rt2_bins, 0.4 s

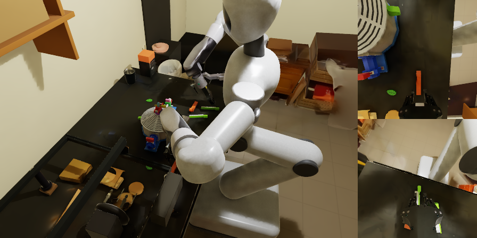R 163 -233 55, -53 -3 -85, -21 97 9, 24. L 262 258 60, 0 1 -100, -100 9 1, 33. Camera 44 879 976, 21 -69 -69, -96 -29 0

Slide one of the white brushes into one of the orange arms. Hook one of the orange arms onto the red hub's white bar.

0 125 127 123 128 128 128 167 127 127 122 128 128 128 132
